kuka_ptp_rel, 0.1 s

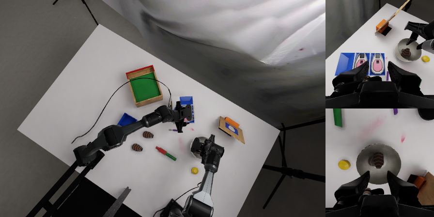R joints 6 113 -84 0 62 -93, 390 -246 89, 0 -1 -100, 98 18 0, 46. L joints -27 135 -124 -18 52 29, 470 -65 162, 34 -50 -80, -83 -56 0, 50. Camera 276 -30 1187, 16 10 -98, 54 -84 0

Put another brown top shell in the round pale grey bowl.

R: PTP_REL {A1 2.14, A2 -0.78, A3 0.39, A4 -0.11, A5 0.22, A6 1.85}
R: GRIP(46.5)
L: PTP_REL {A1 0.71, A2 -0.54, A3 -2.31, A4 0.09, A5 2.85, A6 -0.70}
L: GRIP(50.3)
